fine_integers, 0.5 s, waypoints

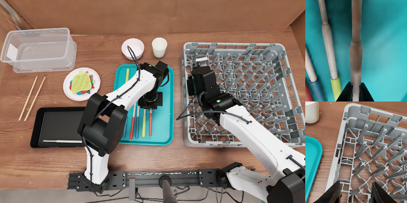R 391 -155 178, 77 -10 -63, 5 -97 22, 30. L 300 41 55, -19 0 -98, -4 -100 1, 8. Camera 70 35 793, 33 0 -94, -2 -100 -1
39111,-15527,17803,26812,2104,12460,3042,29958,4068,5519,31175,-669,-3041,829

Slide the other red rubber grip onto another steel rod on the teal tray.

40946,-16991,16467,28913,-572,11866,3108,28439,4306,2470,31332,-931,-3531,0
